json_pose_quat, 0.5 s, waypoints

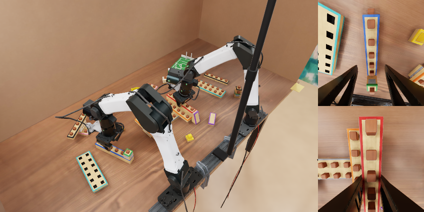R 315 -83 60, 19 -3 -98, -2 -100 3, 31. L 337 339 73, -1 1 -100, 34 -94 -1, 58. Camera -251 601 912, 52 -48 -70, -68 -73 0
{"right": {"position": [0.315, -0.083, 0.060], "rotation": [0.016, 0.995, -0.009, 0.093], "gripper": 0.031}, "left": {"position": [0.337, 0.339, 0.073], "rotation": [0.003, -0.985, -0.171, 0.002], "gripper": 0.058}}

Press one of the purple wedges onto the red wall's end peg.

{"right": {"position": [0.315, -0.083, 0.076], "rotation": [0.006, 0.994, -0.011, 0.106], "gripper": 0.019}, "left": {"position": [0.336, 0.339, 0.073], "rotation": [0.000, -0.985, -0.171, 0.002], "gripper": 0.059}}
